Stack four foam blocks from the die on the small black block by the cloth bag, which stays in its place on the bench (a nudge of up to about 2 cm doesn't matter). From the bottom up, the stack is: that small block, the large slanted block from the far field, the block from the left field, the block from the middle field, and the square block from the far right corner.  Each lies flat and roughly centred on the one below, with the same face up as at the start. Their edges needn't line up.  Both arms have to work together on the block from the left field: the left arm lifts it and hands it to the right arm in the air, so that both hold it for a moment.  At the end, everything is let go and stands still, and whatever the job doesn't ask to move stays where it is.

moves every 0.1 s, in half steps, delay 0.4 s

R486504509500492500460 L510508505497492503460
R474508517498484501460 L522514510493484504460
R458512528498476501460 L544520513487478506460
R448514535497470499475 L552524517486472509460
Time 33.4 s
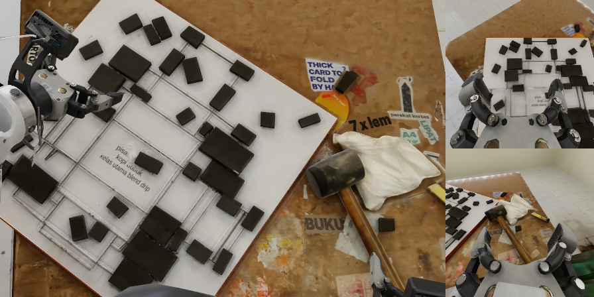C574 R573708268520526594598500479121e551684130 L450707341551558564579497439120e407698229

R445516538497466499487 L562526518485472507460
R447516540498466501500 L562528516483472505474
R447516540497466499500 L560528519483470505489
R446516540499468498500 L561526521483470505500
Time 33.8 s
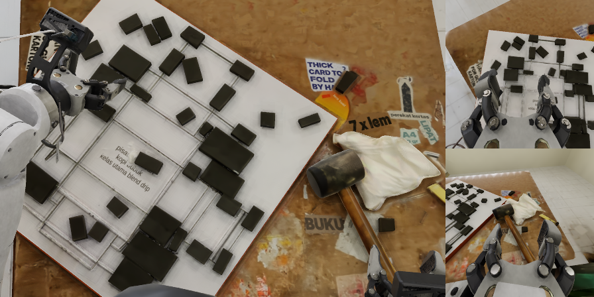C574 R566710272507527596600500492074e555685133 L453711344538565566588498452071e413700232

R446514540499468498500 L562528518480472504500e565488553
R445516538497466499500 L560528519480472502500e567482554
R447514540497466499500 L557528522482470502500
R448516542499468498500 L559528521482470502500
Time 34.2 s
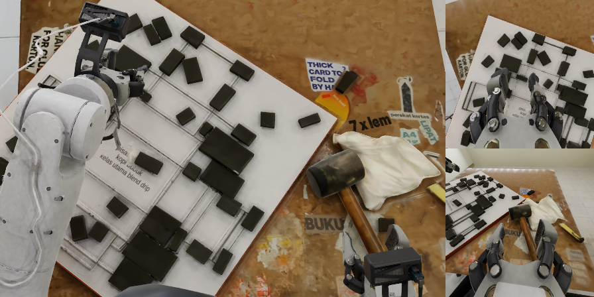C574 R555714279484529594599500517066e564689141 L464717348518574564597499474039e426700240

R451514538499470498500 L554528519481472500500
R460512532497474499500 L547526515485478498500
R469506527499480498500 L535522512487482500500
R482502516500490500500 L519512509494490500500
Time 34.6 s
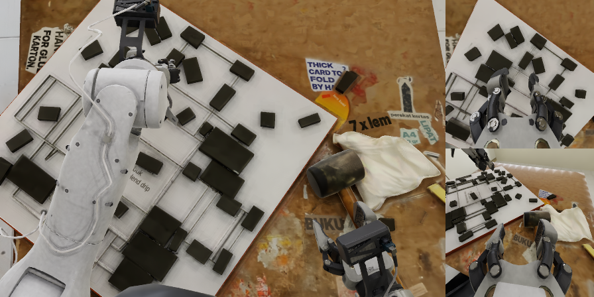C574 R543717287461531587591500540066e571694152 L474724352503583556600499497039e439697250

R485504513500492500500 L517508507496492499500
R483506512499488498500 L514512506494490500500
R483506512499490498500 L517512507493490498500
R487504511500492500500 L513508507496492499500
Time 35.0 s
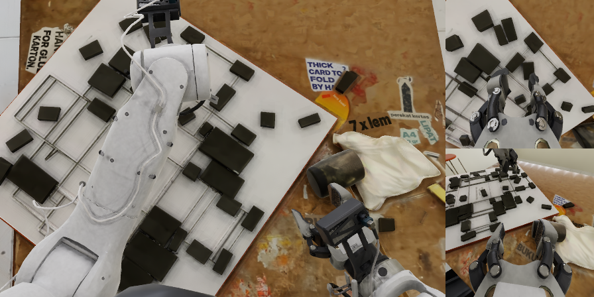C574 R535719292448532579584500555066e574696163 L482729354495588547599499512039e450691257

R486504509500492500500 L512508505496492499500
R488502510500494500500 L512508505496494499500
R488502508500494500500 L510506505496494499500
R488504508500494500500 L510506505496494499500
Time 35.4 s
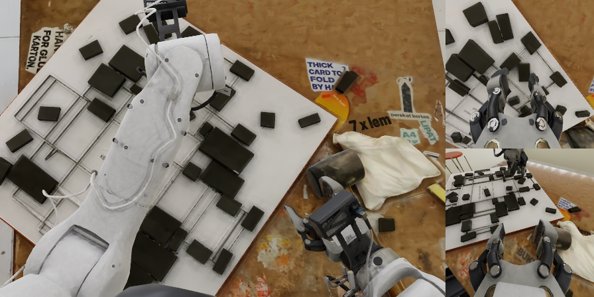C574 R532720294443532575580500561066e574697167 L485731355492590543598499519039e453688260

R494502506 L508504504
R497500503 L505502503
Le510498497
hold
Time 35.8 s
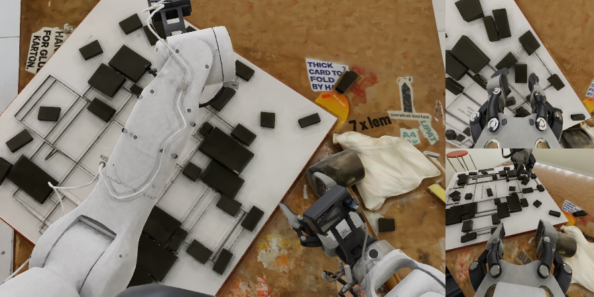C574 R530721296439532573577499564066e574698171 L487733356491591540597500524039e456686262

hold
hold
hold
L501512502
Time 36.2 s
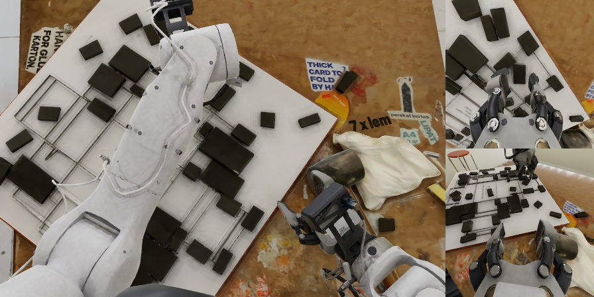C574 R529721296439532572576499565066e574698172 L488733356490591539597500524039e457684263

L503526503502498499500
L502530499
L501526496
L499514496498500501477
L501506496498500501477
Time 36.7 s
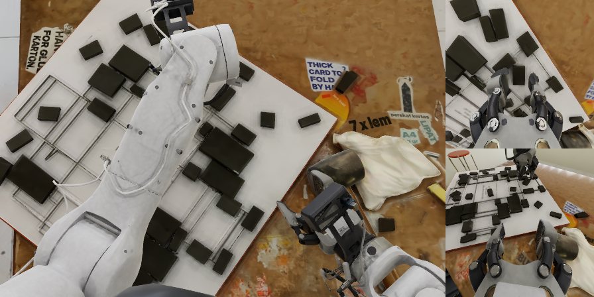C574 R529721296439532572576499565066e574698172 L488734357490591540597500525039e457684263

L501502497498500501485
L502500499499500498490
L502500499499500498490
L499502498500500500490
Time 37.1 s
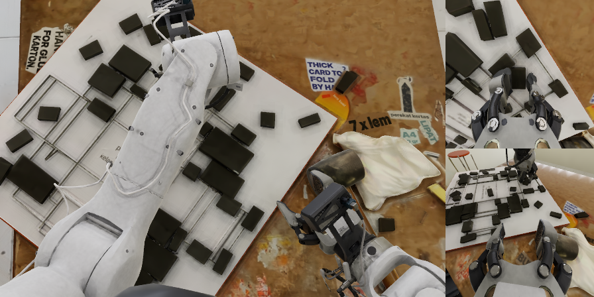C574 R529721296439532572576499565066e574698172 L488738357490591540597500525029e458684263

L499490498
L501478497
L503450501
L501430504
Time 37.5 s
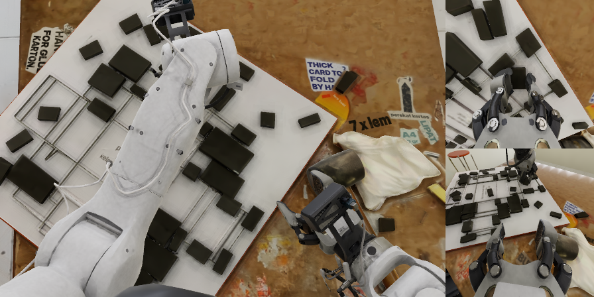C574 R529721296439532572576499565066e574698172 L488738357490591540597499525026e458684263

L500448508
L500480506
hold
hold
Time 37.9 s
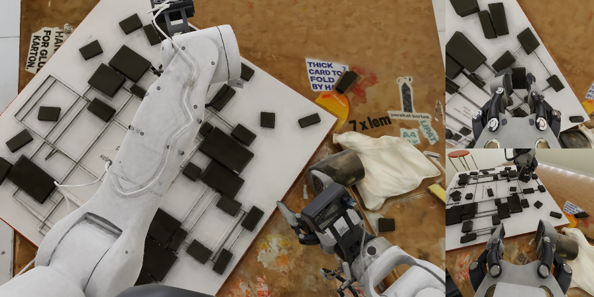C574 R529721296439532572576499565066e574698172 L488732356490592538597500525026e458684263

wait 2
R498500501 L503500497500508500490
R499500503 L504500492500518500490
R497500505 L505500490500528500490
R496500508 L507498487500534500490
R492500509501498502500 L507498487500536500490
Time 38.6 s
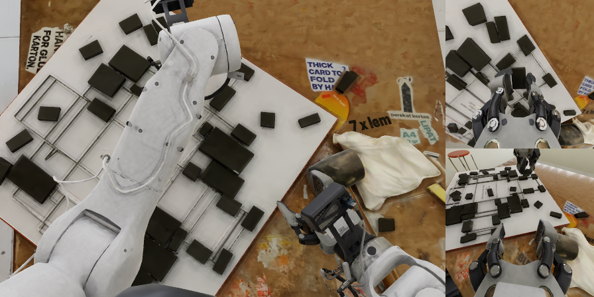C574 R529721296439532572576499565066e574698172 L488728357491591540597500524026e457684264

R491500511 L507498487500536500490
R490498514 L505498488500536500490
R488498514 L507498487500536500490
R486500517503500501500 L505498488500536500490
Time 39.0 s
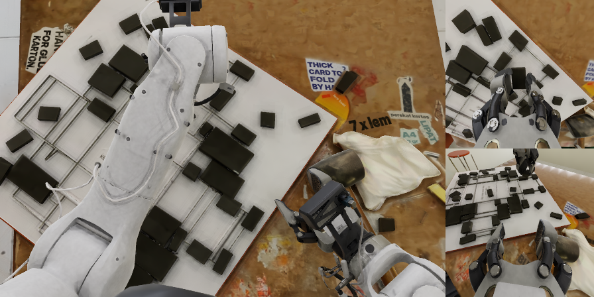C574 R528721297438532572576500565066e574699173 L490727355499591541600500502026e454687262

R485500517 L507498487500536500490
R483498520503500503500 L505498488500536500490
R482496522 L507498487500536500490
R482498522 L505498490500536500490
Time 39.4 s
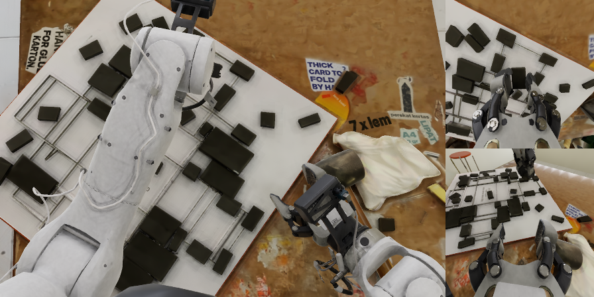C574 R526721300438531572575500566066e573700176 L491727352511592539597499475026e450689261

R482498522 L505498490500536500490
R482500522 L510498480502536499490
R482498522 L516496470502536499490
R485498519 L525492454500526500490e420496527
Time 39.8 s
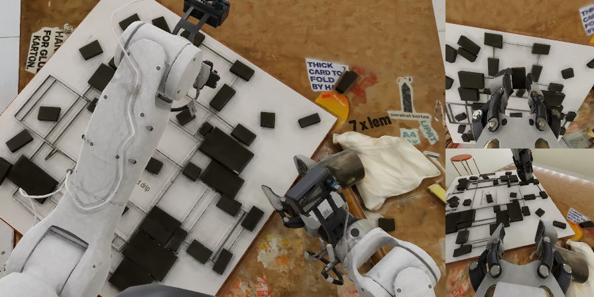C574 R523721303437529572575500566066e570701179 L493726349521592534586499450026e445690261

R486498517 L525490446501516504490e417490530
R488500514 L531490440504514505490
R492500509 L524492463503508501490
R493500511 L525494461e476492512
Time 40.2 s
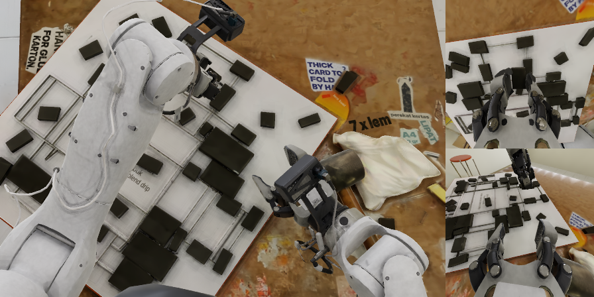C574 R519721308437529572575500566066e568702183 L496726344530591528571498430026e439691262

R492500513 L530492449e469486520
R490498514 L535488445
R492500509 L525490465
R494500508 L522494470e489486518
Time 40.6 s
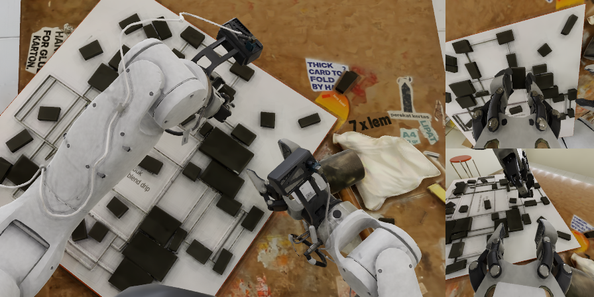C574 R517721310437529572575500566066e566702186 L501724334531591526566499425026e429690266

R494500508 L523496472e488484521
R494498508 L522494476
R495500506 L521496479
R497500505 L515496483e495484518
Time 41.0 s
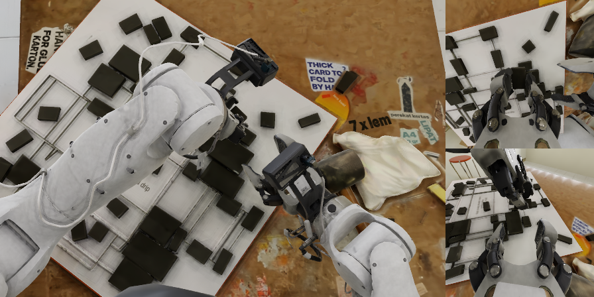C574 R515721312437529572575500566066e565703188 L507723325531591526566499425026e425688268

R497500505 L514498485e489478524
R497500505 L509496495
R497500503 L510496493
R499500503 L510496491e493482519
